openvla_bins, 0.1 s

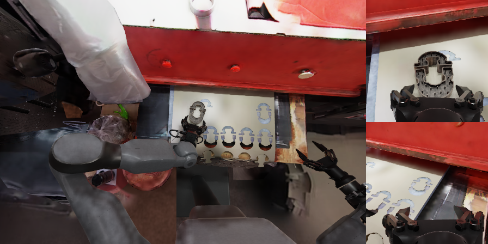R 574 112 719, -33 -67 67, 92 -40 6, 89. L 70 -20 834, 21 -55 81, 95 30 -5, 89. Camera 886, 0 -16 -99

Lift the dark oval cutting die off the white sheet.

128 128 128 128 128 128 255 128 128 130 128 128 128 242
